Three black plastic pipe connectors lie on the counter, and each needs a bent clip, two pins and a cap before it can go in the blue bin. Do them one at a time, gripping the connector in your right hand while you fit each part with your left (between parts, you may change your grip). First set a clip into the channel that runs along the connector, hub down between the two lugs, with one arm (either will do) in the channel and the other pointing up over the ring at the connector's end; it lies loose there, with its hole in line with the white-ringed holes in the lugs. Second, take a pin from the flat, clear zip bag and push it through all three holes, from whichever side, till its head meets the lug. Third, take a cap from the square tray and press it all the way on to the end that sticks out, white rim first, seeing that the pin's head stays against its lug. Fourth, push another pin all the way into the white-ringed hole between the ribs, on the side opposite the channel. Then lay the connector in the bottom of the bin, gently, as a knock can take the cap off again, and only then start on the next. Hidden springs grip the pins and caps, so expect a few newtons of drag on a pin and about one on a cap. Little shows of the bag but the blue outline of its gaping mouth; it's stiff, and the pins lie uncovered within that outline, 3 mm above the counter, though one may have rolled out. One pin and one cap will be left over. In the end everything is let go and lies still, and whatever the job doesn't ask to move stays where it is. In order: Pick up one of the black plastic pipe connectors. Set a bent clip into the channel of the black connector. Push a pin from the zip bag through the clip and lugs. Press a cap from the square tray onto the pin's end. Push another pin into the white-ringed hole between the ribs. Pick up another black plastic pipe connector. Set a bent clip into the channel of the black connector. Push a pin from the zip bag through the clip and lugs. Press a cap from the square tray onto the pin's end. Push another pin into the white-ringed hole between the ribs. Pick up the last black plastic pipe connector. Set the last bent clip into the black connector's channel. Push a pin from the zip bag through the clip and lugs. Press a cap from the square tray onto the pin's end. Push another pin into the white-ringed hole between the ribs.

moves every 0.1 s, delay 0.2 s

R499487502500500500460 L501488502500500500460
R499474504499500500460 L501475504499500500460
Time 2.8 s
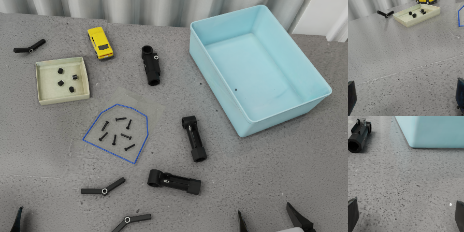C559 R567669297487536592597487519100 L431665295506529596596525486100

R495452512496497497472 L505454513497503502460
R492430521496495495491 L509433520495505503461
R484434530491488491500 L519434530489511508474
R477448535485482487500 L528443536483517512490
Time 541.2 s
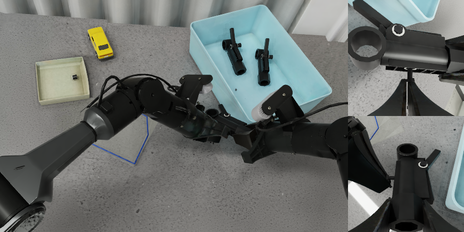C559 R553648330450576541573512567030 L541652331573568500560436452000

R491500494498497502490 L508498514503497498500
R490500493498496503490 L508498515503497498500
R489500492497495503490 L500500500500500500500
R487500490497495503490 L500500500
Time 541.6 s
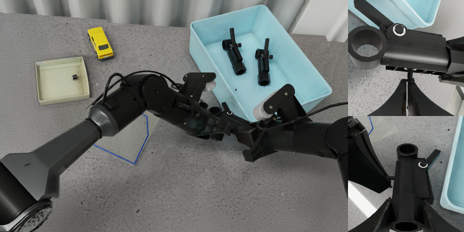C559 R554648331452576543575510566030 L542652333573568499559436451000

R487500490497495503490
R489500492497496503490 L501496504
R491500493498496503490 L502496505
R491500493498496502490 L502496505
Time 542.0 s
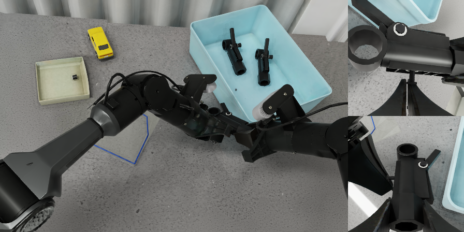C559 R553648331451576542574511566030 L542653332573569497559435452000

R491500493498496502490 L502495505502498498500
R491501493498496502490 L502495505502498498500
R492501493498496502490 L502496505502498498500
R492501493498496502490 L494493499503497498500
R492501493498496502490 L486490493504495497500
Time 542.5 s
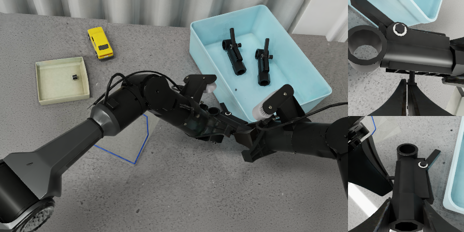C559 R553648331450576542574511566030 L542653332572569497559435452000

R492500494498497502490 L482486490505494496500
R497499498 L482480489506495495500
L489480493506497496500
R502499502 L495485497504498497500
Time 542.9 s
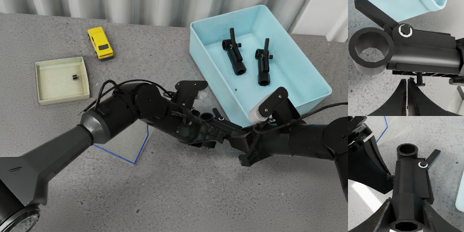C559 R550648328446576537570516570030 L538654329573569500561436454000

R502499502 L501489502503499498500
R502499502 L503492503
R502499502 L505492505
R502499502 L507493506
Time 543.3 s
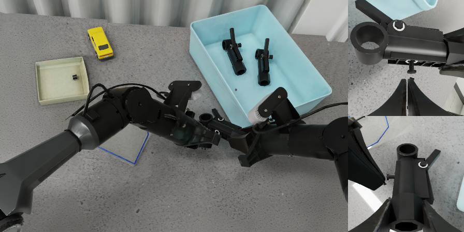C559 R550648328446576537570516570030 L536651327574567504561436453000

R501499502 L507496505
R501499502 L505498504
R501499502 L503498502
L503498501
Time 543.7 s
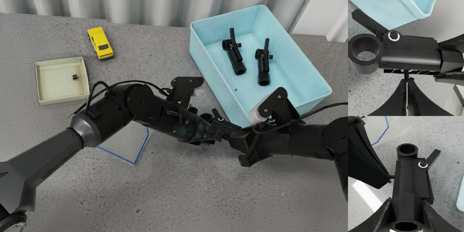C559 R550648328446576537570516570030 L537650329575566505560436452000

L502498500
L502498500
L502498500
L501498500
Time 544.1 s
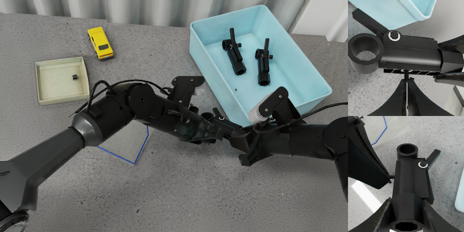C559 R550648328447576538571515569030 L537650330575566505560435452000

hold
L501499500
L502499500
L502498500
L501498500
L501499500
L501499500
L501498500
L501498500
L501499500
L501499500
L502498500
L501498500
L501498500
L501498500
L501499500
L501498500
L501498500
L502498500
L501500499
L500501496500502501500
L500503495
L500502496
L500502497
L500501497
L500501497
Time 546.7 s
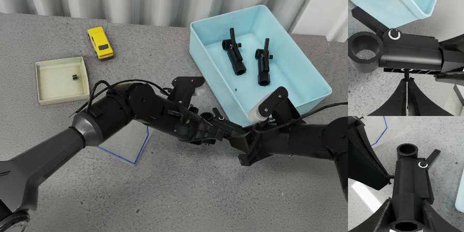C559 R550648328447576538571515569030 L537650329575566504560436453000

L500501497
L500501497
L500500497
L501500498
L501500498
L501499497
L501499498
L501500498
L501500498
L501499497
L501499497
L501500498
L501500498
L501499497
L501500497
L501500498
L501500498
L501499497
L501499497
L501500498
L501500498
L501499497
L501500499500501501500
L502500501
L504500503
L505500505
L506500506
L506500507
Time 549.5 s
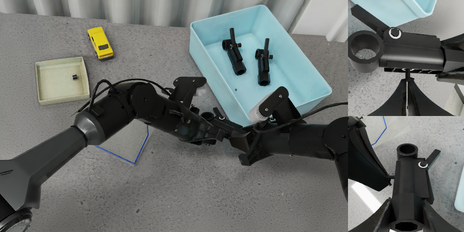C559 R550648329447576538571515569030 L538651329574567503560436452000

R498501498 L506500507
R498501498 L507500507
R498501498 L507500508
R497501497 L507500510
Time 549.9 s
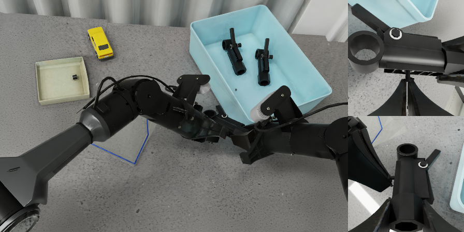C559 R551648330448576540572514568030 L540651331574567502560436452000

R496501496 L507501510
R496501496 L507501510
R496501496 L506501510
R495501495499497501490 L507501511
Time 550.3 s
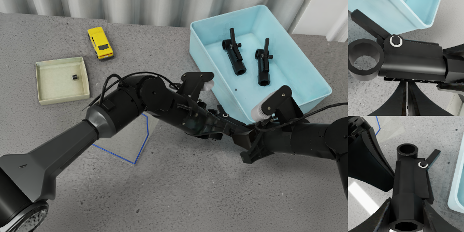C559 R552648330449576541573513567030 L541651333574567501559436452000

R493501494498497501490 L507501511
R492501493498496501490 L507501512
R491501492497495502490 L506501512
R490501492497495502490 L506501512502498499500
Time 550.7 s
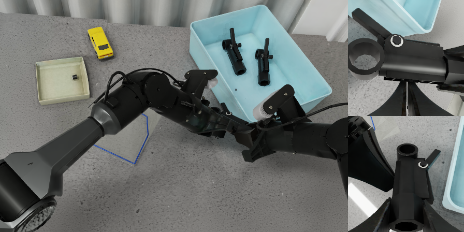C559 R553648331451576543574511566030 L543651334574568500559436451000

R488500491497495502490 L505501511502498499500
R487501490497494503490 L503501510502497499500
R487501490497494503490 L502501510502496499500
R486501490497494503490 L502501510502496498500
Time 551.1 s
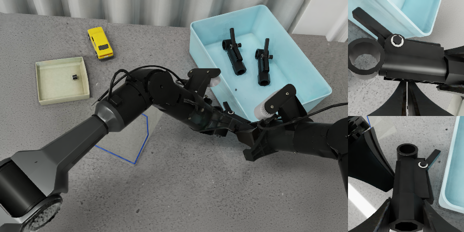C559 R554648332452576544575510565030 L544651335573568499559436451000

R486501490497494503490 L502501510502496498500
R486501490497494503490 L502501510502496499500
R486501490497494503490 L502501509502496499500
R486501490497494503490 L502501510502496499500
R486501490497494503490 L497499506502496499527
R486500490497494503490 L492498502502496499527
R486501490497494503490 L483495494503497498519
R490500492498495502490 L478486486504497497500
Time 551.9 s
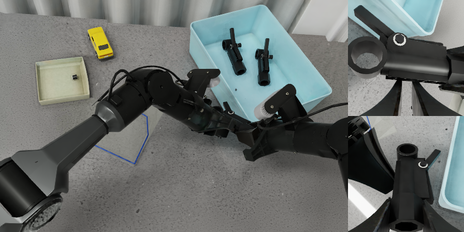C559 R554648331451576543575511565030 L543653334573569498560436452016

R496491506501497501490 L465483485505497498500
R505483520504500499490 L454482485505496500500
R514470540508503497490 L441481502509493504500
R519465553509504496490 L433482520512489507500
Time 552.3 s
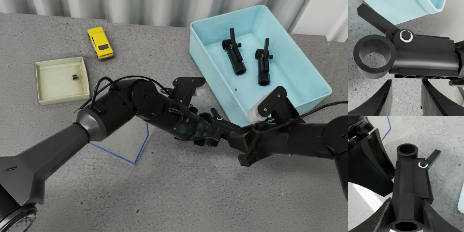C559 R549646329445575537569515571030 L535653329572570501562437453027

R523462561510505495490 L428486530514487510500
R527462565511505494490 L425491533514486513500
R530468569512505493490 L424493529513486514500
R532473572512505493490 L422493527513485515500
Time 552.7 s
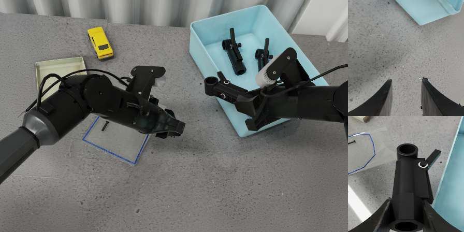C559 R551633345447572545568505573030 L513647333566574515571447454027

R532491569509505493490 L421494523512485515500
R532505564507504493490 L420494520512484516500
R528518548504503493490 L419494517512484517500
R524523534502502494490 L418494514511483518500
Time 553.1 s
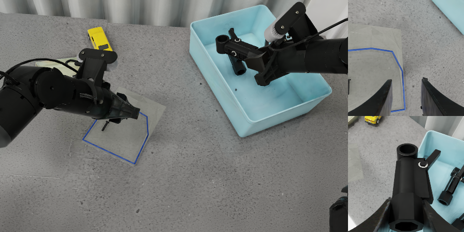C559 R557628367450571550568496573030 L488644340550580534584464459027

R519518520502502495490 L421494511511484517500
R516510512503502495490 L425494508510485517500
R514498508504503496490 L435495505508487516500
R513491506506503496490 L443496504507488514500
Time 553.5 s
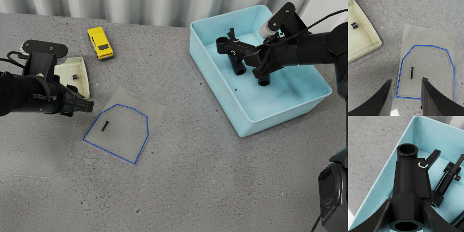C559 R560640376451574546566498575030 L463640342530582549594482472027

R513488505506504497490 L454498504506490512500
R513487504506504497490 L462500503505492511500
R512487504506504497490 L475501505503495508500
R513487504506504497490 L484502507503497506500
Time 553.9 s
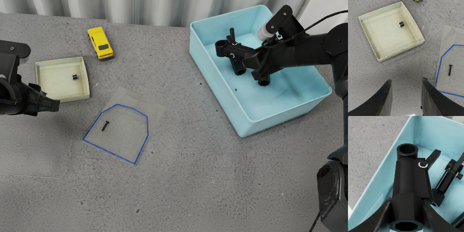C559 R561642376451575545566498575030 L447638341515581556598495482027

R513487504506504497490 L490503509502498505500
R512487504506504497490 L491504509502499505500
R512487504506504497490 L492504509502499505500
R513487504506504497490 L492504509502499504500
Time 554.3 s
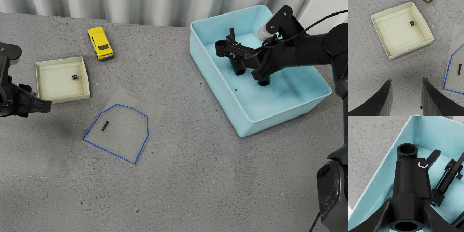C559 R561642376451575545566498576030 L444637340511581557599497484027

R513487505506504497490 L493504509502499504500
R512486505506504497490 L493504509502499505500
R512487504506504497490 L493503509502499505500
R513487504506504497490 L493503509502499504500
R512487504506504497490 L493503509502499504500
R512487504506504497490 L493503509502499504500
R512487504506504497490 L493503509502499504500
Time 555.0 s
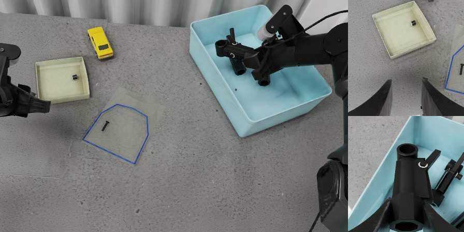C559 R561642377451575545565497576030 L444637340511581557599498485027

R512487504506505497490 L494503509502499504500
R512487504506504497490 L494503509502499504500
R511487504505504498490 L495503508502499503500
R510487503505504498490 L495503508501499503500
R510487503505504498490 L495503508501499503500
R509487503505504498490 L495503507501499503500
R509487503505504498490 L496503507501499503500
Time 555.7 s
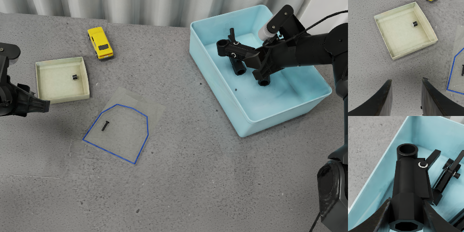C559 R562642377452575545566497575030 L443637340510581558599499485027

R509487503505503498490 L496503507501500503500
R509487503505503498490 L495503507501500503500
R509487503505504498490 L495503507501500503500
R508488503505504498490 L496503507501500503500
R508488503505503498490 L497503507
R508488503505503498490 L497503507
R508488503505503498490 L497503507
R508488503505503498490 L496503507501500503500
R509488503505503498490 L496503507501500503500
R508488503505503498490 L497503507
R508488503505503498490 L497503507
R508488503505503498490 L497503507
R508488503505503498490 L497503507
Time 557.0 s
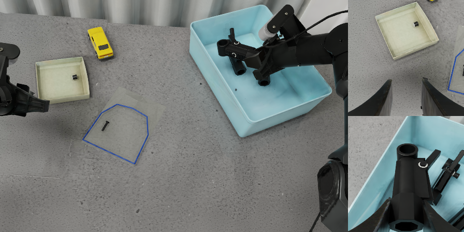C559 R562642377452575545566497575030 L443637340509581558599499485027

R508488503505504498490 L497503507
R508488502505503498490 L497503506
R506491501504502499490 L498503505
R504494501 L499501503
R503495501 L499501503
R502496501 L499501502
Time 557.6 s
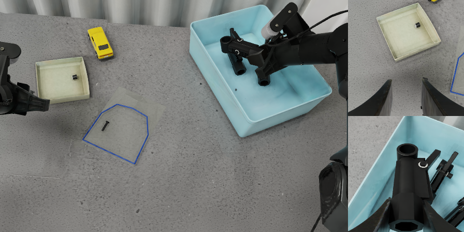C559 R563640377454574548567494574030 L442638341508581558599500485027

R502496501 L499501502
R502496501 L499501502
R502496501 L499501502
R502495501 L499501502
R502496501
R502498500
R501498500
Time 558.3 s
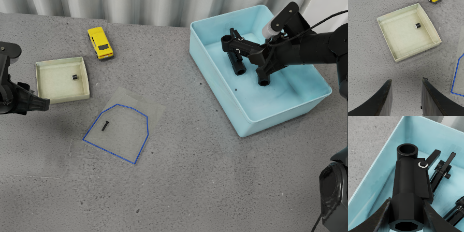C559 R564639378454574549567493574030 L442638342508581559599501485027

hold
hold
hold
hold
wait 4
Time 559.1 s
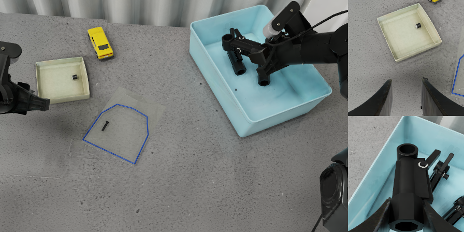C559 R564639378454574550568492573030 L442638342508581559599501485027

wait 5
R500506500498500500508
R500512501497499500500
R500523501496497500500
R499533501494496500500
R499542502493495500500
R499545502493495500500
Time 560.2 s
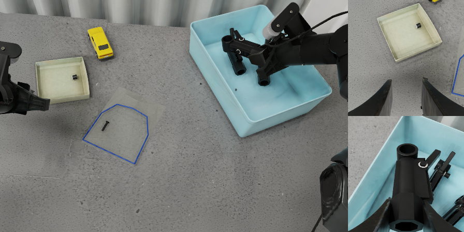C559 R564641378454574549567493574030 L442638342508581559599501485027

R499543502493496500500
R499541501494497500500
R500538499495497501500
R500536498496497501500
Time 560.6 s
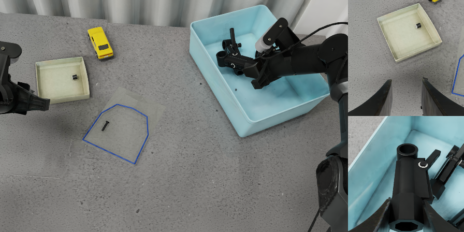C559 R564653378453577542564498577030 L442638342508581559599501485027

R500532497497498501500
R500530497497498500500
R500527496497498500500
R500526495497498501500
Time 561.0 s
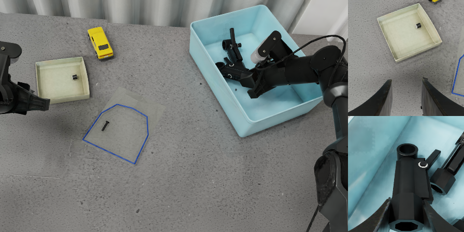C559 R565663378452578540564499577030 L442638342508581559599501485027

R500527493496497500500
R501528492495497500500
R500526492495497500500
R499525492495498500500
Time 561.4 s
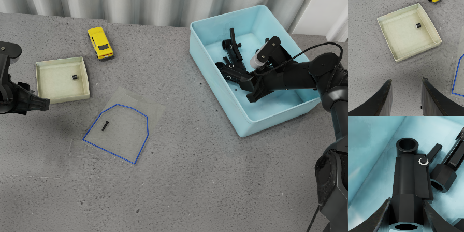C559 R565666378452577542564498577030 L442638342508581559599501485027

R498522492495498500500
R498519493494497501500
R497517493495497501500
R497516493495497501500
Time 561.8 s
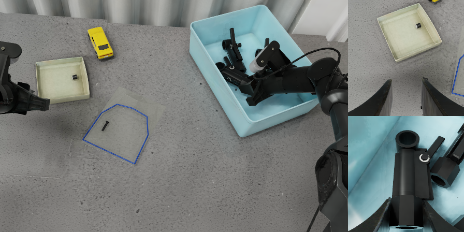C559 R566669378453577542564497576030 L442638342508581559599501485027

R497515493495497500500
R497515493494497500500
R497515493494497500500
R497515493495497500500
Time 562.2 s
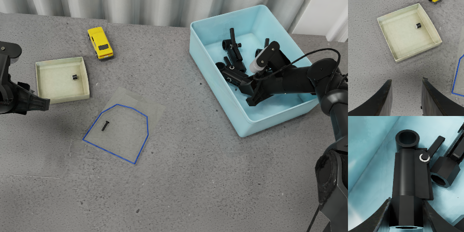C559 R566669378453577542564498576030 L442638342508581559599501485027

R497515493495497500500
R497515493495497500500
R497515493494497500500
R497515493494497500500
R497515493494497501500
R496515493495497500500
R497515493495497500500
R497515493495497500500
R497515493494497500500
R497515493494497500500
R496515493495497500500
R496515493495497500500
R497515493495497500500
R497515493494497500500
R497515493494497500500
R497515493495497500500
R497515493495497500500
R497515493495497500516
R496515492494497501516
R496514492494497501510
R496513492495497500500
R498505492495497500500
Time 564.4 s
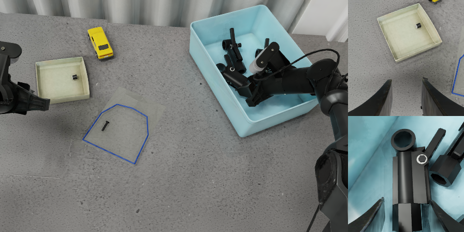C559 R566670378453577542565498576045 L442638342508581559599501485027

R499497491496497501500
R502486492497497501500
R505475493499498500500
R508463494501499500500
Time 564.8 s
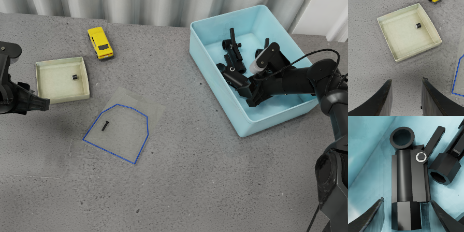C559 R567670378453578542565498576046 L442638342508581559599501485027

R511456495503501500500
R515449497505502500500
R519444498507504499500
R520439497509505499500
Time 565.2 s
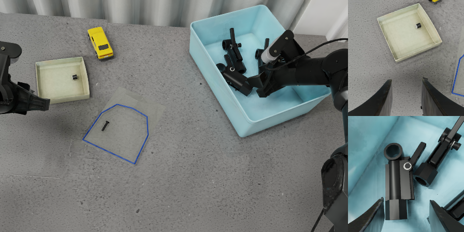C559 R571657378454575547567495574046 L442638342508581559599501485027

R519436496511505499500
R508441493510503500500
R497446490508502500500
R482461489504499502500
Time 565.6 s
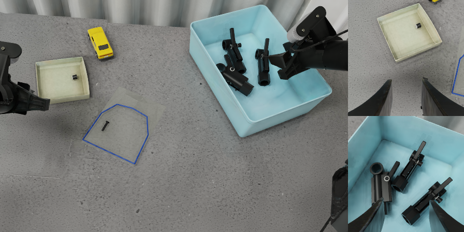C559 R578637379459569560572484568046 L442638342508581559599501485027

R473474490501497502500
R472488492499496502500
R475497495498496501500
R484501497498497501500
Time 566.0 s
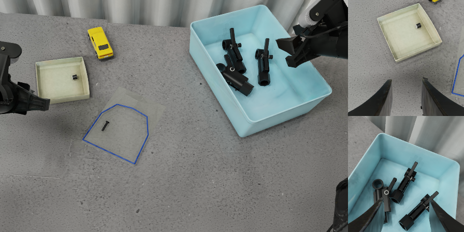C559 R574623377458564565573481566046 L442638342508581559599501485027

R493504499
R497506500
R498507500497499500500
R498506500
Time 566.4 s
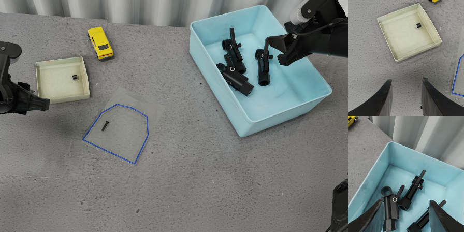C559 R570621376456563564571481567046 L442638342508581559599501485027

R498506500
R498506500
R498506501
R498506501
R498506501
R498506501
R498506501
R498505501
R499505501
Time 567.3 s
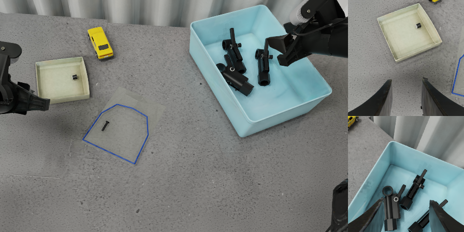C559 R569621375456563563571482568046 L442638342508581559599501485027

R500504501
R501503502
R500503502
R500503502
R501503502
R501503502
R500503502
R501504502
R501504502
R501504502
R501504502
R501504502
R501503502
R500502501
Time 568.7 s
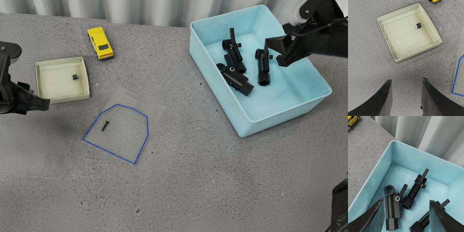C559 R569621375456564563571482568046 L442638342508581559599501485027

hold
hold
hold
hold
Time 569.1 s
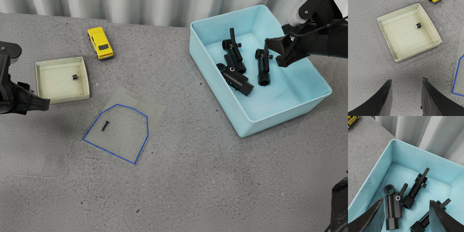C559 R569622375455565562571483568046 L442638342508581559599501485027

hold
hold
hold
hold
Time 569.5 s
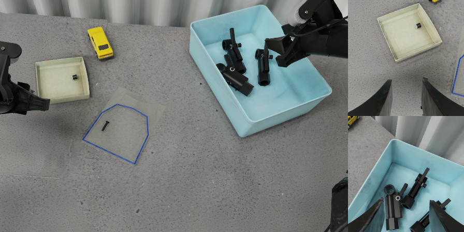C559 R569622375455565562571483568046 L442638342508581559599501485027

done
